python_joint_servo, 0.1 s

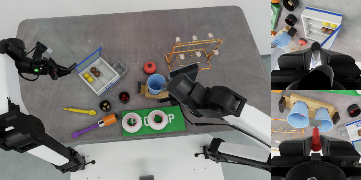R joints 51 74 79 -71 21 38, 225 -123 233, 51 8 -86, -14 99 0, 17. L joints 18 106 101 -85 42 62, 365 297 196, 19 -63 -75, 72 61 -33, 17. Camera 35 33 796, 35 -2 -94, -8 -100 -1
right.servo_j([0.893, 1.296, 1.375, -1.232, 0.371, 0.663])
right.gripper.move(0.017)
left.servo_j([0.318, 1.847, 1.767, -1.482, 0.738, 1.080])
left.gripper.move(0.017)

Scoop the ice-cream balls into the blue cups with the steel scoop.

right.servo_j([0.958, 1.466, 1.492, -1.130, 0.370, 0.619])
right.gripper.move(0.000)
left.gripper.move(0.011)
